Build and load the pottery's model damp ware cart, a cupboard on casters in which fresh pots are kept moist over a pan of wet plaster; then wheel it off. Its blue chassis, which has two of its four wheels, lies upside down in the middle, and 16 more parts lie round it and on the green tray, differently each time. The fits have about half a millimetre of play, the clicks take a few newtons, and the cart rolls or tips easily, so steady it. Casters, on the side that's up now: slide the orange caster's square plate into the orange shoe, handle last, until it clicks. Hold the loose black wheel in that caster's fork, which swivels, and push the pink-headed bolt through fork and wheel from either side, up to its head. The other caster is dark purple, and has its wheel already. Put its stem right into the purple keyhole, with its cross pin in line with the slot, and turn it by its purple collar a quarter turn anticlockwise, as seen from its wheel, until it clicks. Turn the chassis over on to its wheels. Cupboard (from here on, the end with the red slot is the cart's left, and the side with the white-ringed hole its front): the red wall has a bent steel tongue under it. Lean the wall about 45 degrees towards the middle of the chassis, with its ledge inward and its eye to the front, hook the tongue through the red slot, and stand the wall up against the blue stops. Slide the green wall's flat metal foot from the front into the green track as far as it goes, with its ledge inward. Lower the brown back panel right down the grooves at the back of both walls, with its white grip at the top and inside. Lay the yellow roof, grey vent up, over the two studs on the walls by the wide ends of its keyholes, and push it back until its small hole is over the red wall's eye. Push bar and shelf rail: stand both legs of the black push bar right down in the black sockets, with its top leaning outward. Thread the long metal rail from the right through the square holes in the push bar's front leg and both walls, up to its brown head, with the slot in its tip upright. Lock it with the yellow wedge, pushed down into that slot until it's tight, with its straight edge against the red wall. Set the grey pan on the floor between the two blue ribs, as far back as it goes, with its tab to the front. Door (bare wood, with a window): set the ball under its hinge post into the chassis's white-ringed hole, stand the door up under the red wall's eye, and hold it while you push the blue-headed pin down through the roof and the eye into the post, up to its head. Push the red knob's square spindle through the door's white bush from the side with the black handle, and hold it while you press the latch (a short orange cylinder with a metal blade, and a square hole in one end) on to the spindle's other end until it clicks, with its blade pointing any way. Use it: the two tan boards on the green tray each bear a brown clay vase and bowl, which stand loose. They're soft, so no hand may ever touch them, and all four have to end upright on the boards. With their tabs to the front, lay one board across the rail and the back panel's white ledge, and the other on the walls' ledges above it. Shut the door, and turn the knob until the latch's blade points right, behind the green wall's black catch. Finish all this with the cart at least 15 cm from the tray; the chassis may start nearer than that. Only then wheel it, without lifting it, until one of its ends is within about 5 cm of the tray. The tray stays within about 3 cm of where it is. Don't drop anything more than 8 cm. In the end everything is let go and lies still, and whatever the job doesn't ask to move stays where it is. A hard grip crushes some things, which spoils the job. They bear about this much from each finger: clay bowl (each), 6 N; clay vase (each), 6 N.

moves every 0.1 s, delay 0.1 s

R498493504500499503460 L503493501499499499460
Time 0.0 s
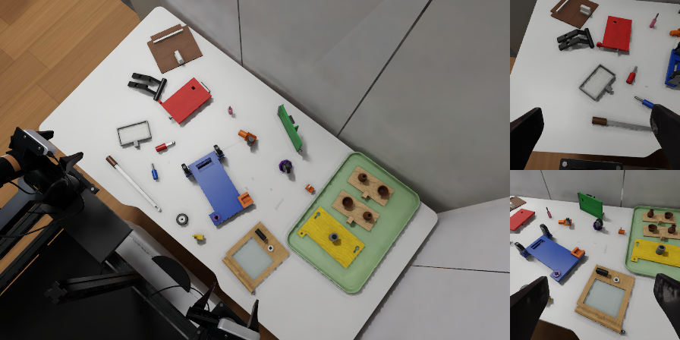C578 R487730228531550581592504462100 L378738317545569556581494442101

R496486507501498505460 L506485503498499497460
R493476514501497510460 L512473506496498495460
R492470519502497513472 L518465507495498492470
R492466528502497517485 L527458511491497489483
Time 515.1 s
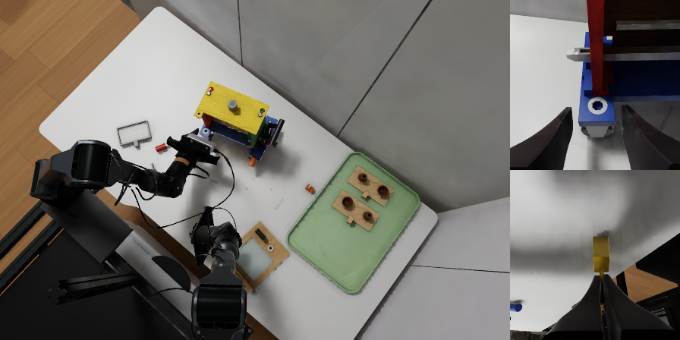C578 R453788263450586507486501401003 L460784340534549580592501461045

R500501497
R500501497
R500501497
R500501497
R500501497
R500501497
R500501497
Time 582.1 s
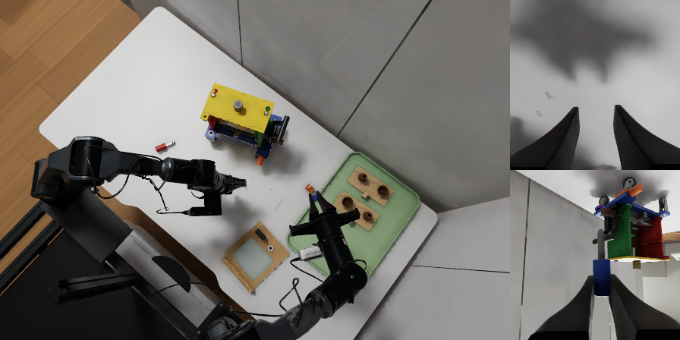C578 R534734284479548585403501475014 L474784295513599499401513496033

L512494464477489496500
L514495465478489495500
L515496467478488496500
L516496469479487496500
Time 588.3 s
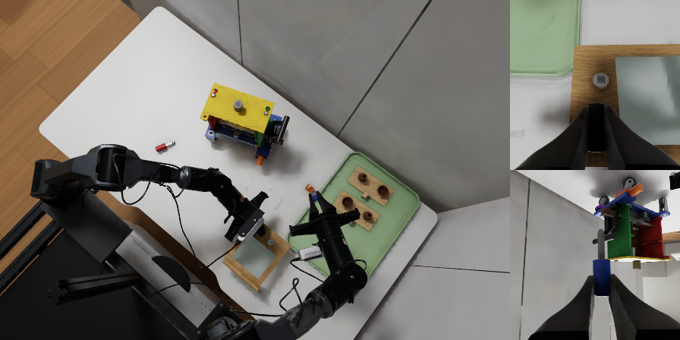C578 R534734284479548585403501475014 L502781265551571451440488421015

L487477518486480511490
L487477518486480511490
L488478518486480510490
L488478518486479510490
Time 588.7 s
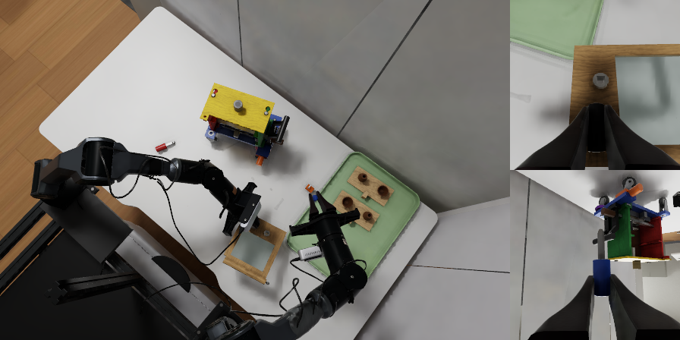C578 R534734284479548585403501475014 L498775270551571453461471413015

L488478518487479510490
L487479518487479510490
L487480518487479509490
L486482519487479509490
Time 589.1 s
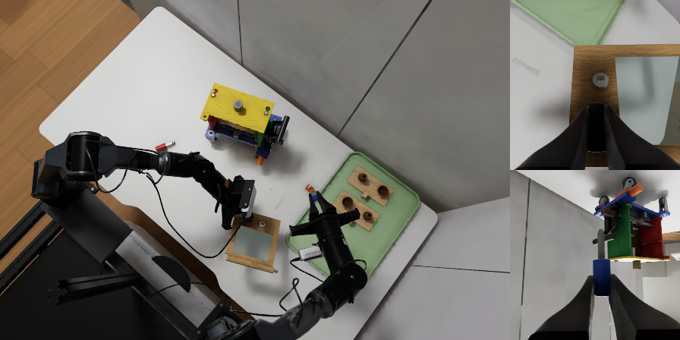C578 R534734284479548585403501475014 L494770274553572454482457412015

L486483519487479509490
L486483518487479509490
L486483518487479508490
L485484518487479508490
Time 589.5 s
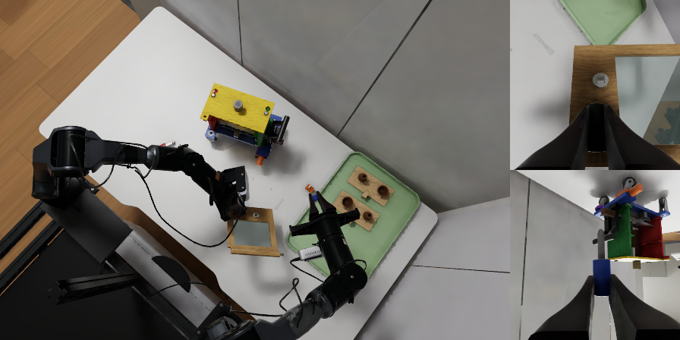C578 R534734284479548585403501475014 L489766279554572457510443418015

L484485518487479508490
L484486517487479508490
L484486517487479508490
L483486516487479507490
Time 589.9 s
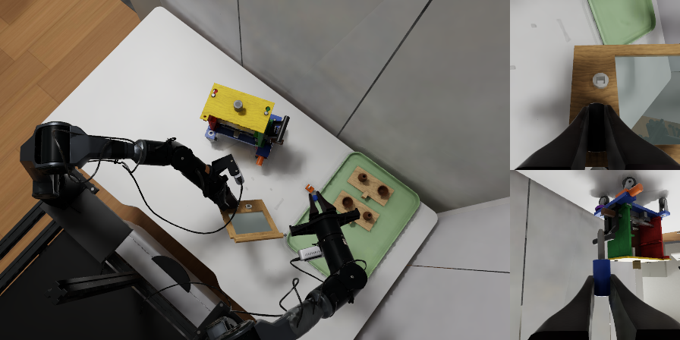C578 R534734284479548585403501475014 L484762283556572460534435432015

L483487516488479507490
L483488516488480507490
L483489516487480507490
L482490516487479507490
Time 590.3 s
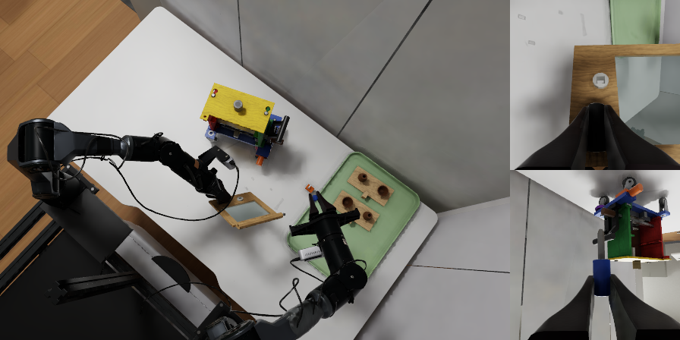C578 R534734284479548585403501475014 L479759286557573462552432448015

L481490515487479507490
L481490514487479507490
L481491514487480506490
L480492514487480506490
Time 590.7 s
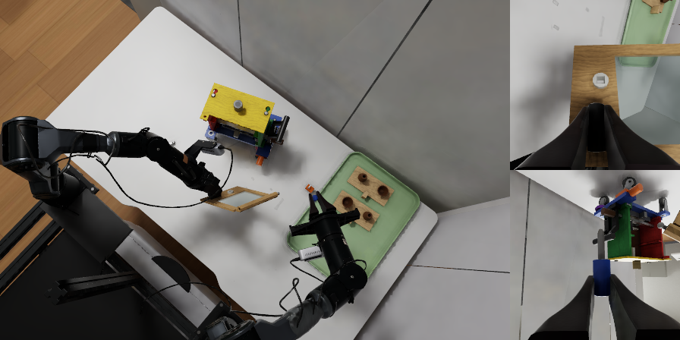C578 R534734284479548585403501475014 L472757290559573465569432475015

L480493514488479506490
L481493513487479506490
L481493513487479506490
L480495513487479506490
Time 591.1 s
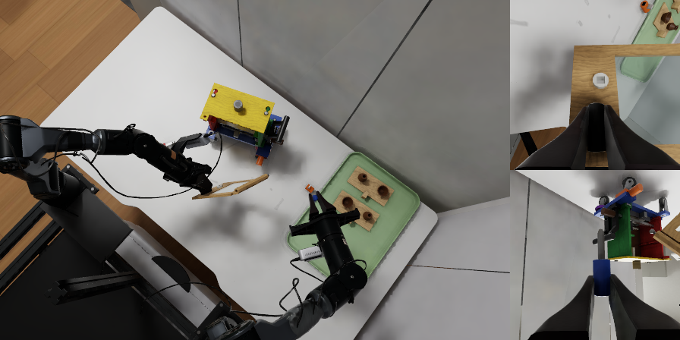C578 R534734284479548585403501475014 L466755293560573468578437501015

L479496512487479506490
L479497512487479505490
L480497512487480505490
L480498512487479505490
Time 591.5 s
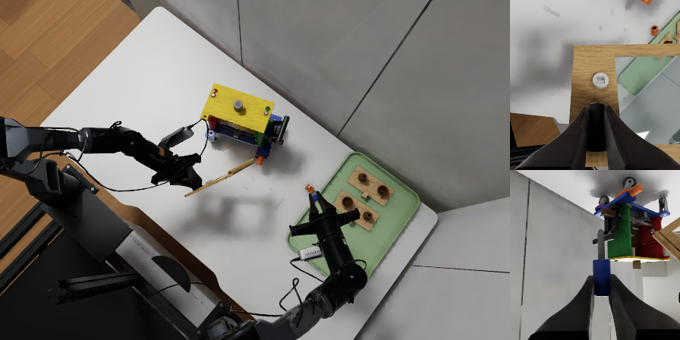C578 R534734284479548585403501475014 L460755295561574470580445524015

L480498511487479505490
L480499510487479505490
L480499510486479505490
L480500510486479505490
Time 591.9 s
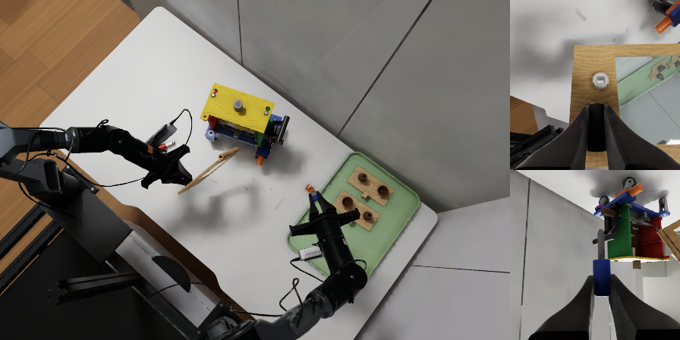C578 R534734284479548585403501475014 L453755298561574473574457552015

L480502511487479505490
L480503510487479504490
L481504510487480504490
L487503509491485502490
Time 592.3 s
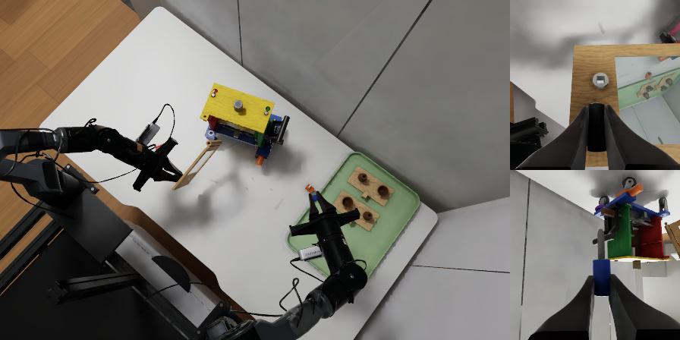C578 R534734284479548585403501475014 L446756301562575476563471572015

L494503510494490501490
L498504511497494500490
L499504511498495499490
L499506509499496500490
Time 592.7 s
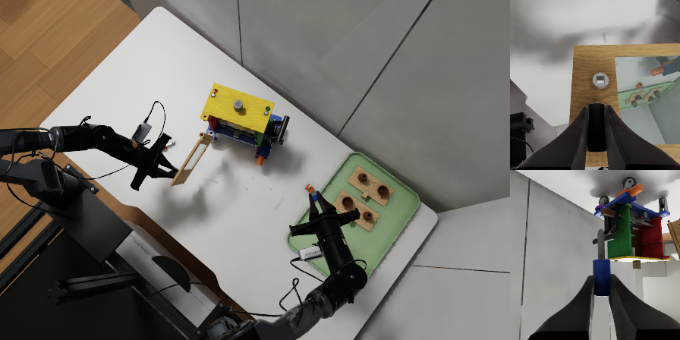C578 R534734284479548585403501475014 L444756303563574478555477581015

L498508508499497501490
L499508509499497501490
L499508509
L499506507
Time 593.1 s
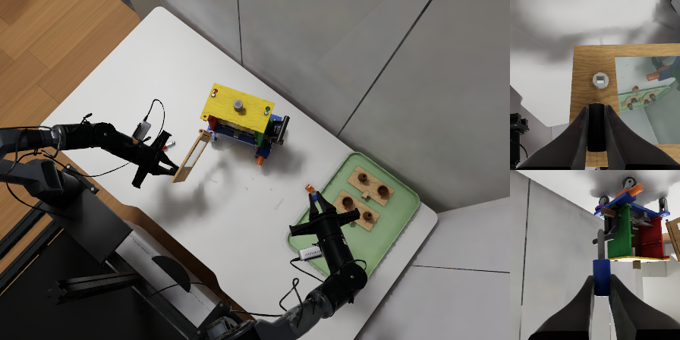C578 R534734284479548585403501475014 L445758305564574479552479582015

L498504504
L498503503
L498503502
L498502502
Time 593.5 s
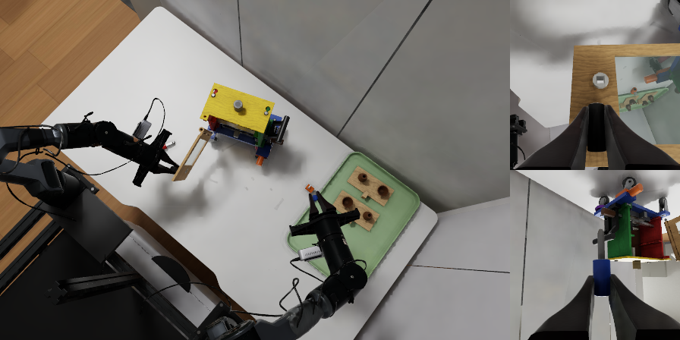C578 R534734284479548585403501475014 L445759306564574479552479583015

L498502501
L498503501
L498503502
L498502502
L498502501
L498502501
L498502501
L498502501
L498502502
L498502502
L498502501
L498502501
L498502501
L498502501
L498502502
L499502501
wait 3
L500502503499500500490
L501503505
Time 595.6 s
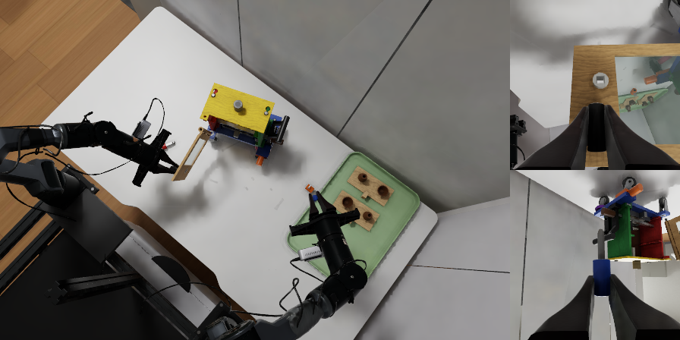C578 R534734284479548585403501475014 L444759307564574479551479583015

L501503507498500500490
L502503506
L502502503
L503501500498502499490
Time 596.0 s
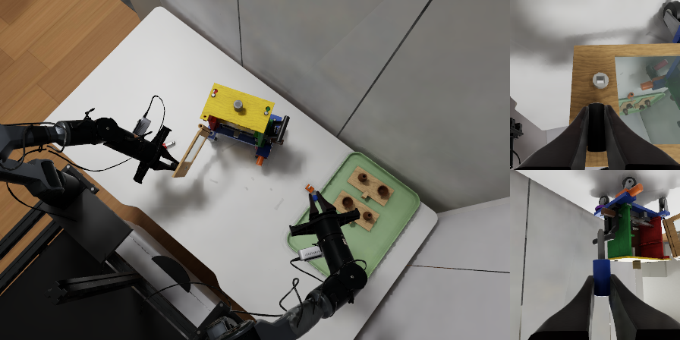C578 R534734284479548585403501475014 L444761309563575480550480584015

L503501499498502499490
L503501499497501500490
L502502499497501500490
L502503499497501500490
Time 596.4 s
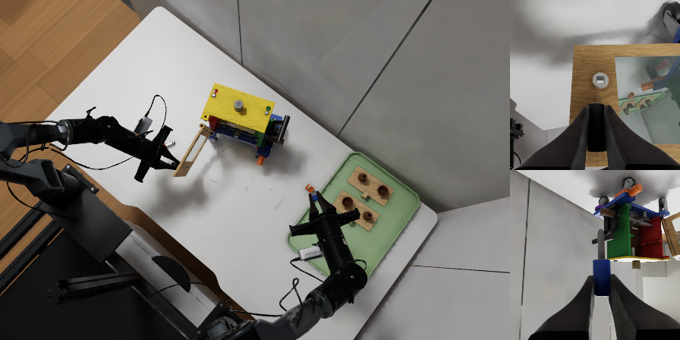C578 R534734284479548585403501475014 L444762310564574479551480583015

L501503499
L501502499497499501490
L500502498497499501490
L500502498497499501490
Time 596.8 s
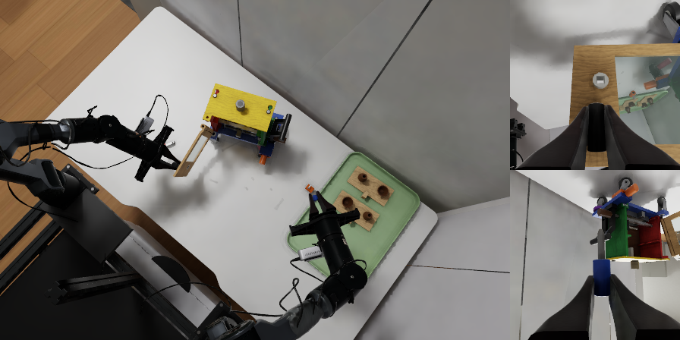C578 R534734284479548585403501475014 L445762310564574478553479582015

L500502499497499501490
L500502499497499501490
L500502499497499501490
L500502499497499501490
L500502499497499501490
L500502499498499501490
L499502499
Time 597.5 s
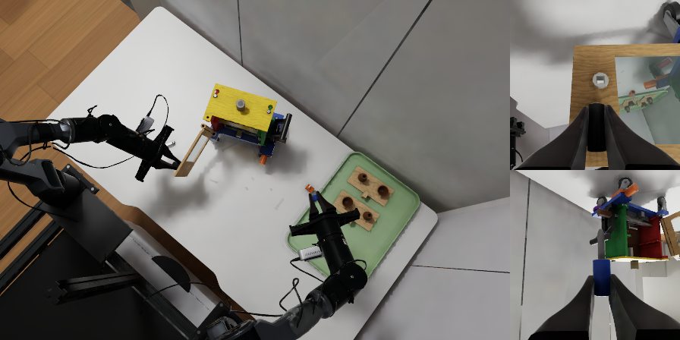C578 R534734284479548585403501475014 L445762310564573477552480583015

L498502499
L498502499
L499502499
L499502499
L498502499
L498502499
L499502499
L498502499
L498502499
L498502499
L499502499
L499502499
L499502499
L499502499
L499500498
L500497497499500502490
L501496497
L502496497501500502490
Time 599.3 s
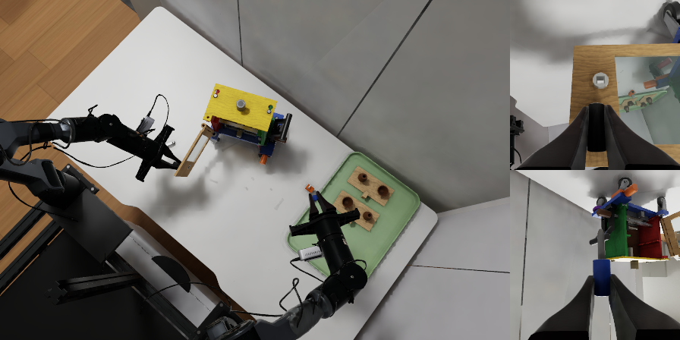C578 R534734284479548585403501475014 L446761310564573477552481583015

L503497496
L503498495
L502498495
L502499496
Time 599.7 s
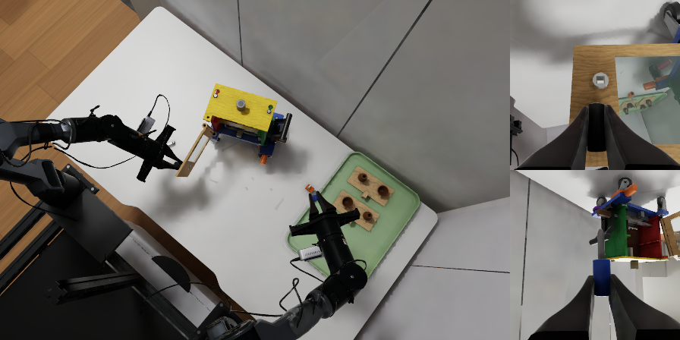C578 R534734284479548585403501475014 L446761310563575478551482584015

L501499496
L501498496
L501498496
L500498496
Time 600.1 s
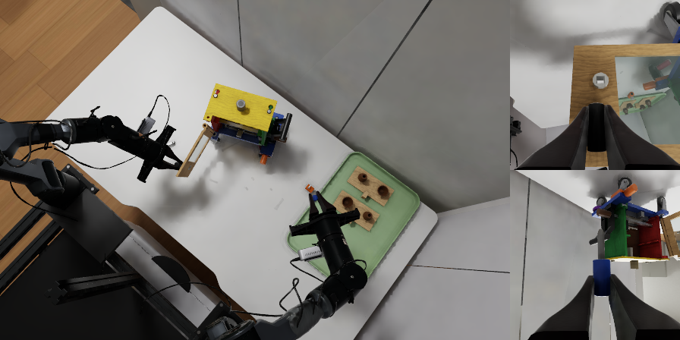C578 R534734284479548585403501475014 L447761310563575478551482584015

L500499497
L500499497
L500499496
L500499496
L500499497
L500499496
L500499496
L500499497
L500499496
L500499496
L500499497
L500499496
L500498497
L500498497
L500499496
L500499496
L500499497
L500498497
L500499496
L500499497
L500498497
L500499496
L500499496
L500498497
L500497496
L501495495
L501494495
L502495494
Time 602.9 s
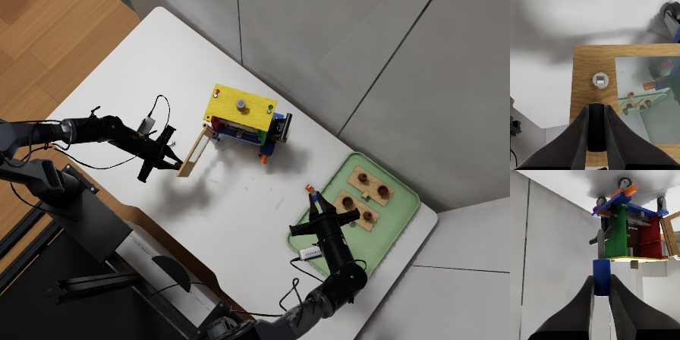C578 R534734284479548585403501475014 L447761310563575478551482584015

L502495493
L502495493
L502495494
L501495495
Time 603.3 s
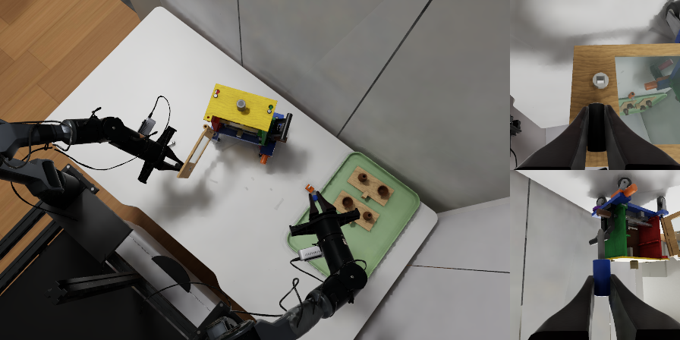C578 R534734284479548585403501475014 L447761309562575478551483584015

L501495496
L501495497502503499490
L501495497502503499490
L501495497502503499490
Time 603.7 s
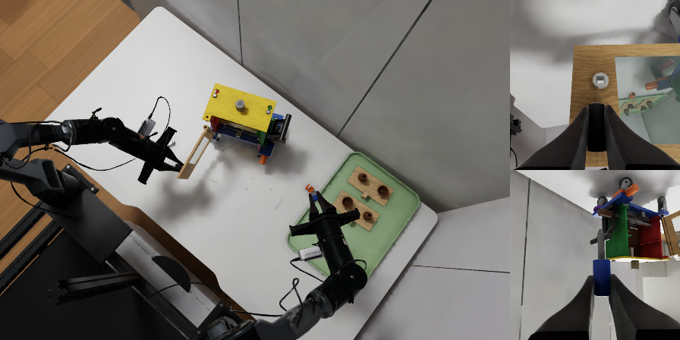C578 R534734284479548585403501475014 L447761308562575478551483585015

L502495497502503498490
L502494497502503498490
L502494497502503498490
L502494497501502498490
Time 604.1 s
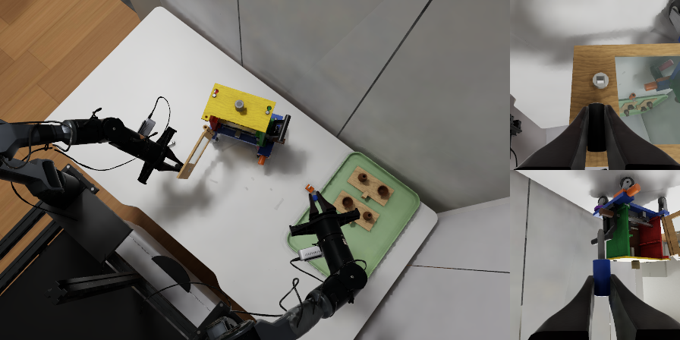C578 R534734284479548585403501475014 L447761308562576478551483585015

L502494497502503498490
L502494497502503498490
L502494497502503498490
L502494497502503498490
L502494497502503498490
L502495497501503498490
L502495497
L501496498
L501496498
L501496499
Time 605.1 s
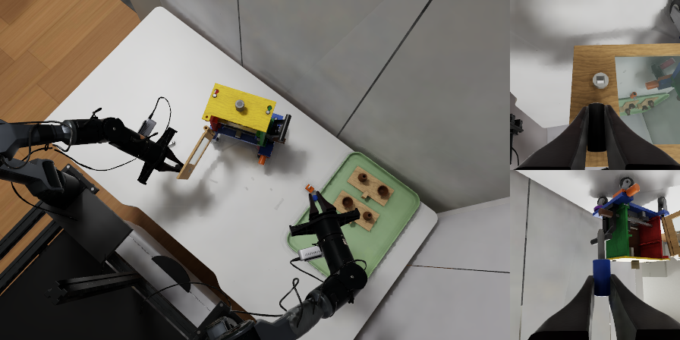C578 R534734284479548585403501475014 L447761308562575477551483584015

L501496499
L501497499
L501496499
L501497499
L501497499
L501497500
L501497500
L501498501
L501498502
L501499502
L501500502
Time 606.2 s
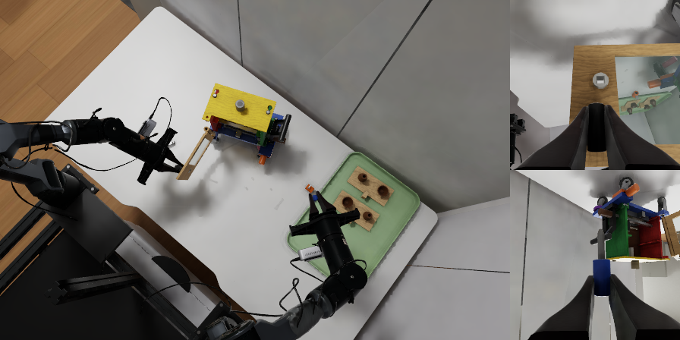C578 R534734284479548585403501475014 L447760307561575476553483583015

L502501503
L501502503
L501503503
L500504503
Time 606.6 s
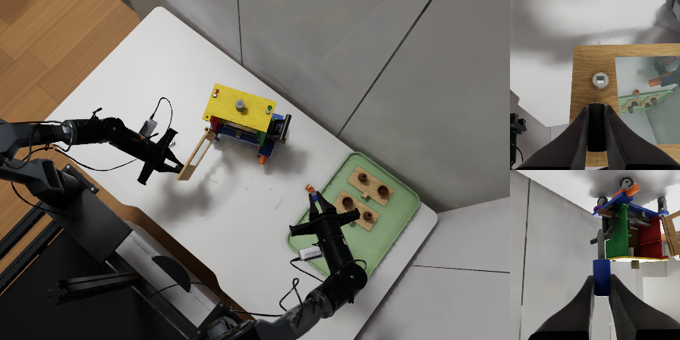C578 R534734284479548585403501475014 L447760307562575476553482583015

L500504503
L500503503
L499503503
L499503503
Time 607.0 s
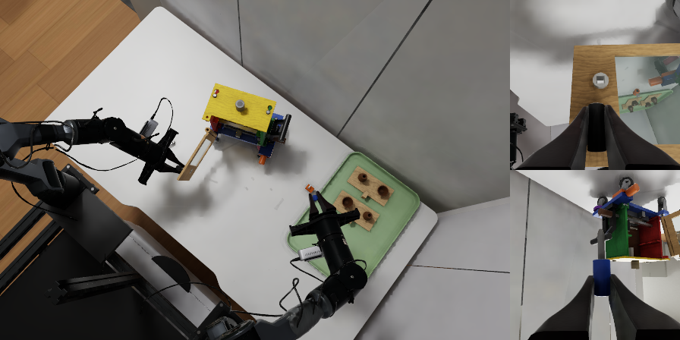C578 R534734284479548585403501475014 L448761307562574476554482583015

L499503504
L499503504
L499503504
L499503503
L499503503
L499503503
L499503504
L499503504
L499502503
L499502503
L499502503
L499502503
L499502503
L499502503
L499502503
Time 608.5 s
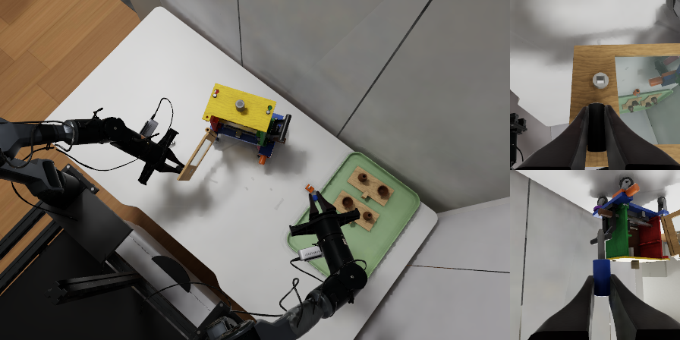C578 R534734284479548585403501475014 L448761307562574476554482582015

L499502502
L499502502
hold
hold
